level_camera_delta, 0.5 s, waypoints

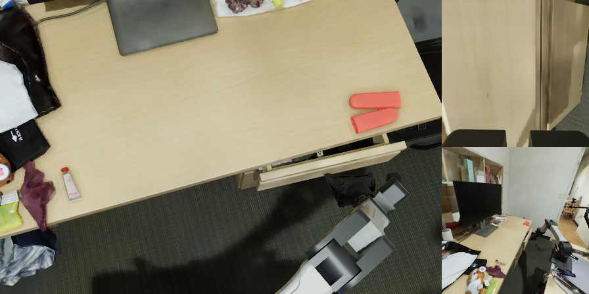R 289 1190 268, -14 70 70, 11 71 -70, 0. Camera 999, 0 96 28, 100 0 0

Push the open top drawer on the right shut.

R488490583516503501500
